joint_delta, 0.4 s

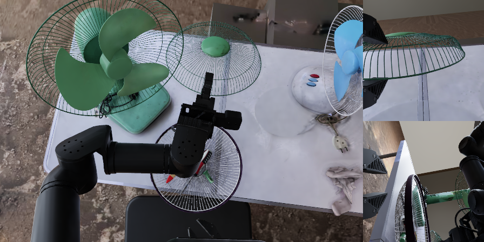R joints 3 -28 98 -58 16 -68 -69, 67 -11 25, 73 68 -1, 67 -72 -17, 34. L joints -56 18 -93 -105 -27 78 -24, 531 -45 105, 80 -14 -58, -57 13 -81, 59. Camera 198 37 993, 22 0 -98, 1 -100 0

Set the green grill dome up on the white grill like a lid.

R500500500500500500500501 L432510411403488575425487
